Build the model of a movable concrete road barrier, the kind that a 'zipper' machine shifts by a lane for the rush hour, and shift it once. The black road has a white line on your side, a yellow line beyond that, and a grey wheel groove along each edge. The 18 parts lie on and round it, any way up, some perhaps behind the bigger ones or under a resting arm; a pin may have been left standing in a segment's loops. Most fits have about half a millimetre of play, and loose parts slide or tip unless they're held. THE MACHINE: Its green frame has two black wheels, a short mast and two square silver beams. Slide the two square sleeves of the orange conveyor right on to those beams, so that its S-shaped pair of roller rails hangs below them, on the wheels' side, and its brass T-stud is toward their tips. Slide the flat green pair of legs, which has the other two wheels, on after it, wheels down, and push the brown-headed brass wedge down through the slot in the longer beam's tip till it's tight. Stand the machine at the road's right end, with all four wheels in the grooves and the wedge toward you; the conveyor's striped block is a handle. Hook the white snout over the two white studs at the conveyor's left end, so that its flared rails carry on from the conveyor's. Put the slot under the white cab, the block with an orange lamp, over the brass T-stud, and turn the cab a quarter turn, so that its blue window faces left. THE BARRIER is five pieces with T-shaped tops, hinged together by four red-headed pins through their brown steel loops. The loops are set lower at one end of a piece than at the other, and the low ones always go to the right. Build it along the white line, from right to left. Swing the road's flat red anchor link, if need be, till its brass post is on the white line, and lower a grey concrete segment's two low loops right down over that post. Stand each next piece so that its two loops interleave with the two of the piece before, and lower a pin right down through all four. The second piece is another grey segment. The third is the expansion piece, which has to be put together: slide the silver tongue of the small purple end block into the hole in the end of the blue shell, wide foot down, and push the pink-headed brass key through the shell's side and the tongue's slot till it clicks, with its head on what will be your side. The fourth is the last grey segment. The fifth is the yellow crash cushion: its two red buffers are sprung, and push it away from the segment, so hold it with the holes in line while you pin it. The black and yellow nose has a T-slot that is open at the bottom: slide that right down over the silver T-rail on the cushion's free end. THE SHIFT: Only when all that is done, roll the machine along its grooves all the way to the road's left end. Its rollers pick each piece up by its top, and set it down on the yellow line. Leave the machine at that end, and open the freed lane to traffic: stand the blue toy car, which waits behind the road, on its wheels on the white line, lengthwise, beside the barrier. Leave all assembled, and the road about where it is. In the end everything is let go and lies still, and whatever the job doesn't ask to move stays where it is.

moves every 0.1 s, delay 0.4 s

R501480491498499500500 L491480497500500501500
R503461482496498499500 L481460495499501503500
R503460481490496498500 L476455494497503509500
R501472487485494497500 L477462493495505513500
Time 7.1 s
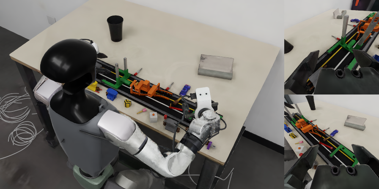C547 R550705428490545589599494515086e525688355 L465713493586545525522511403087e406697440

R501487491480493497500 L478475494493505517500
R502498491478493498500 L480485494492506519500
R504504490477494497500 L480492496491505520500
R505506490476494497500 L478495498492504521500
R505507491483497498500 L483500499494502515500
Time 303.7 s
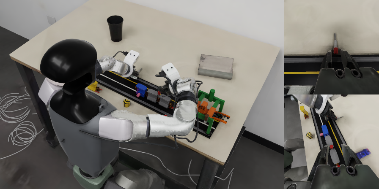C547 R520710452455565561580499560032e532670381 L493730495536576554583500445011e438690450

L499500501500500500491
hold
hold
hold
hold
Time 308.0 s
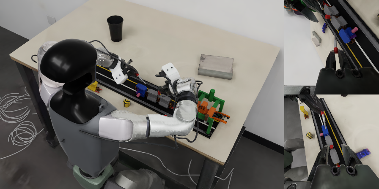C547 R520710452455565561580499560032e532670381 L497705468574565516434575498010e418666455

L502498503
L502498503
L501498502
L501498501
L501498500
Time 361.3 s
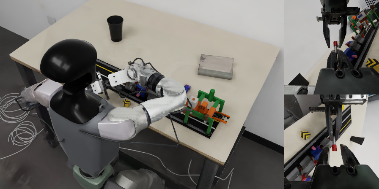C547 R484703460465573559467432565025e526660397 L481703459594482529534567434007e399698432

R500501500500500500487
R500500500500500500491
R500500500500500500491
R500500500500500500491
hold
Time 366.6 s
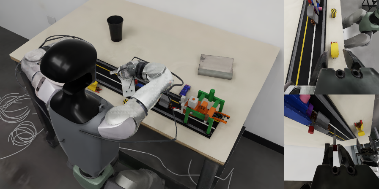C547 R480706470477571566405497469010e515651407 L446718473553577465446499416038e402672448

hold
hold
hold
hold
L502505499
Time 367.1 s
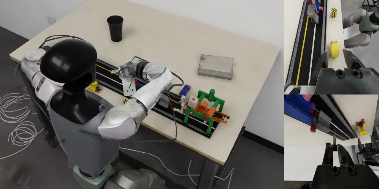C547 R481706470478571566405498470010e515651407 L446718473553577465446499416038e402673448

L503509498
L504511498
L502511498
L501511497
L500511497
L500512497
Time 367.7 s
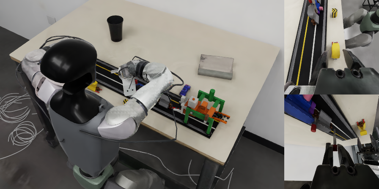C547 R481706470478571566405498470010e515651407 L448719473554577466446500416038e403673448

L501511497
L499508497
L498505497
L498504497
L498503498
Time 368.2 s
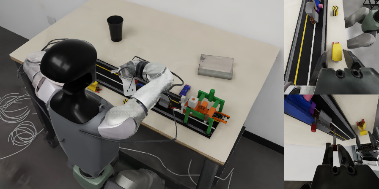C547 R481706470478571566405498470010e515651407 L449722473554577466446501416038e404675448

L498503498499501501463
L498503497499501501463
L498503498499500501477
L499502498499500501479
L498502499499500501479
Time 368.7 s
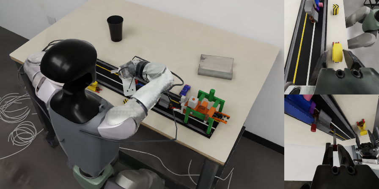C547 R481706470478571567405498470010e515651407 L449723472554577466446501416024e404675449

L498502499499500501479
L498502499
L499502498
L499502498
L499502499
L499502499
L499501499
L499501499
L499501499
L499501499
L499501499
L499501499
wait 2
L504490501
L509478503
L523479509
L537482517503499496490
L540489520504498496490
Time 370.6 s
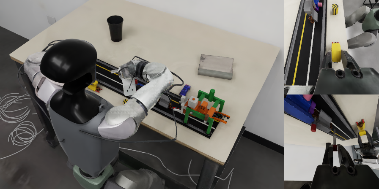C547 R481705470478571567405498470010e515651407 L449723472553577465446499416022e405676449

L536490521504497497490
L531490519504498497490
L527491517504499497490
L522491515504499497490
L519491513504499497490
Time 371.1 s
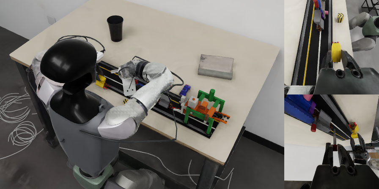C547 R481705470478571567405498470010e515651407 L461719476553577463446497416022e413676453

L515491511504499497490
L513493508504500497490
L512495506504500497490
L512496505504501497490
L513495505504500497490
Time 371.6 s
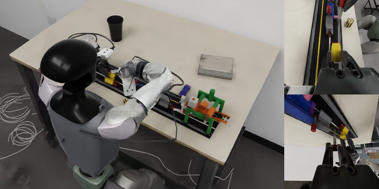C547 R481705470478571567405498470010e515651407 L469719479553577464448496415022e422678455

L513495505505500496490e507494502
L513496504504500496490
L511496504503500496490
L508496503503500497490
L507496503503500497490
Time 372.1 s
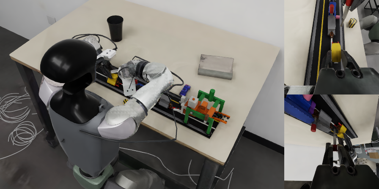C547 R481705470478571567405498470010e515651407 L471721480552577464447496415022e425678455

L507496503503500497490
L506496504503499498490
L506495503503500497490
L505496502
L505496503
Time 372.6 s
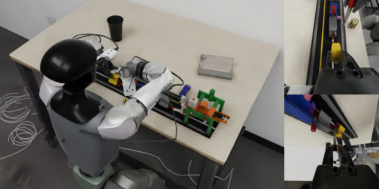C547 R481705470478571567405498470010e515651407 L472721480553577465447498415022e426677455

L504496502
L502496501
L502496501
L502496501
L501497501
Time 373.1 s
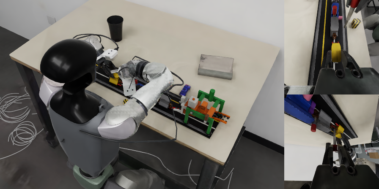C547 R481705470478571567405498470010e515651407 L473721480554577467448500415022e426677455

L501497500
L501498500
hold
hold
hold
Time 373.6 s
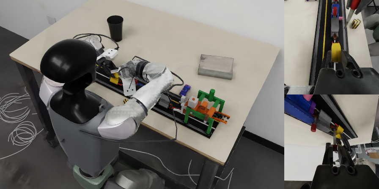C547 R481705470478571567405498470010e515651407 L473721481555577467447501415022e426677455

R499501507 L503501499501500499490
R497501514499499499491 L505503498503501498490
R498500512 L505503498503501498490
R501501510 L504504497
R505502509 L504503496
R505505510 L504504495
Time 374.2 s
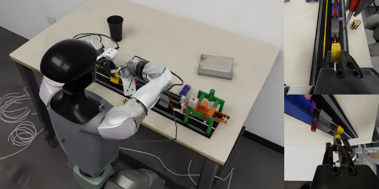C547 R480705472478571567405499470010e514651408 L474720480556576468447503415022e426677455

R506507507 L504504495
R505506504 L503504495
R504509501 L502504496
R502511500 L500504498
R501513499 L499504499
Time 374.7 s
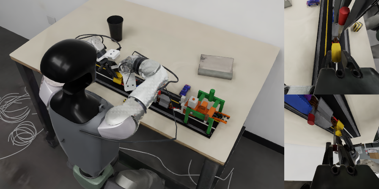C547 R481705477478571567405499469010e511652410 L477720480557576469448505415022e425677455

R501512499 L499504499
R501509499 L499504499
R501506499 L498503499
R500505500 L498503500
R500505499 L499502500
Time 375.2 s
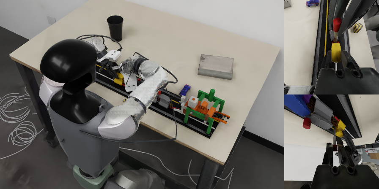C547 R482708477478572566405499470010e510653411 L478720479557576469447505415022e425677455

R501504499
R501504499
R501503499
R500502500
hold
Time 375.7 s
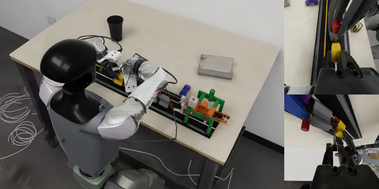C547 R482709477478572566405499469010e510654411 L478721478557576469447505416022e425677455

hold
hold
hold
R502501499 L500501500
R504501498 L500502500500500501490
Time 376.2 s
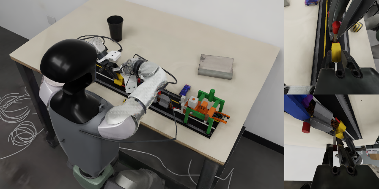C547 R482710477478572566405499469010e510655411 L478721478556576469447505416022e425677455

R505501497
R506500497
R504500498
R502500499
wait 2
R501500499
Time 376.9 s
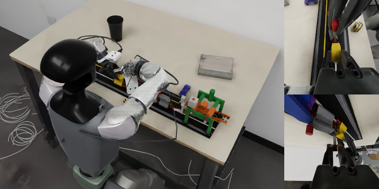C547 R483710476478572566405499469010e511655410 L478721478556576468447504416022e425677455

R502501499
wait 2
R501501500
R501502500
R501503500
R500504500
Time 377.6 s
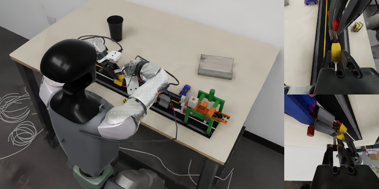C547 R484711476478572566405499469010e512655410 L478721478556577468447504416022e425677455

R499503500
R499502500
hold
hold
hold
hold
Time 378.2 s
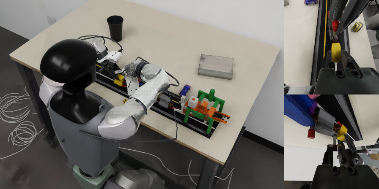C547 R484711476478572566405499469010e512656410 L478721478556577468447504416022e425677455

hold
R498500501
R498500501
R497500502
R497500501
R496499502500501499491
R496499501
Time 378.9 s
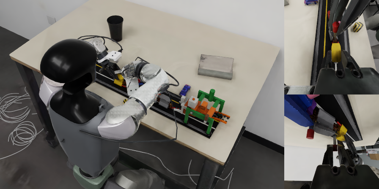C547 R483712476478572566405499469010e511656410 L478721478556577468447504416022e425677455

R496499501
R497497501
R498497501
R498497501
R498497501
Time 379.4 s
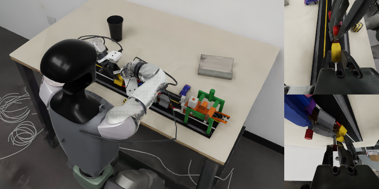C547 R483713477480572566405501469010e510656411 L478721478556577468447504416022e425677455

R498497501
R498497501
R498498500
R499499500
hold
hold
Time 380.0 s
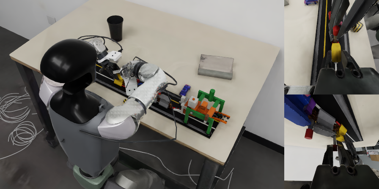C547 R482712477479572566405500470010e510656411 L478721478556577468447504416022e425677455

R499500501
R498500501
R497500501500499501491
R497500501
R497500502
R497500502
R498500501
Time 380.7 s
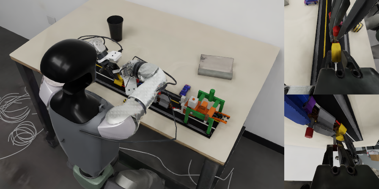C547 R482712477479572566405501470010e510656411 L478721478556577468447504416022e425677455

hold
hold
hold
R499501500
R499502499
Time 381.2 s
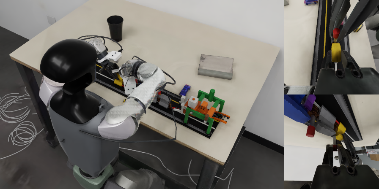C547 R481712478479572566405500469010e509656412 L478721478556577468447504416022e425677455

R500503499
R500505499
R500507500
R501508499
R501507499
R501505499
R501505499
R501505499
R501505498
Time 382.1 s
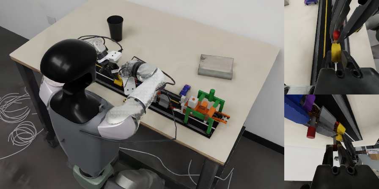C547 R480712478478572566405499470010e509657412 L478721478556577468446504416022e425677455

R501505498
R501505498
R501505498
R501503498
hold
